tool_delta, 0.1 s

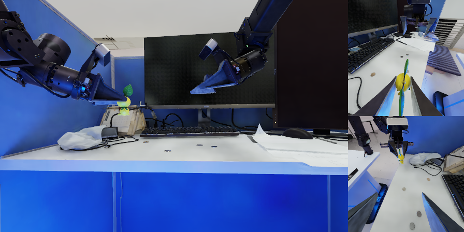R 69 -69 427, -89 44 -11, -12 0 99, 87. L -127 -41 389, 89 30 36, 38 -2 -93, 25. Camera 94, 0 0 100, 100 1 0

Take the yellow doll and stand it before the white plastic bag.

R501499503501501501501 L487490470514500496475
